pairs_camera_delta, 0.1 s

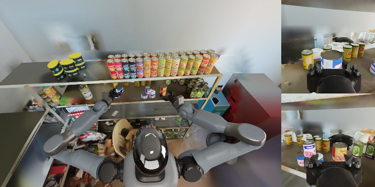R 208 -13 1082, -38 -48 79, 91 -32 25, 82. L -204 -42 1150, 34 -50 80, 94 23 -25, 65. Camera 923, -3 -67 -74

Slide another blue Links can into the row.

R: position x=+33 y=-8 z=+5 rotation rx=+0.0 ry=+0.7 rz=+0.9 grip=+1 | L: position x=+58 y=+4 z=-3 rotation rx=+0.8 ry=+4.6 rz=+5.3 grip=-12
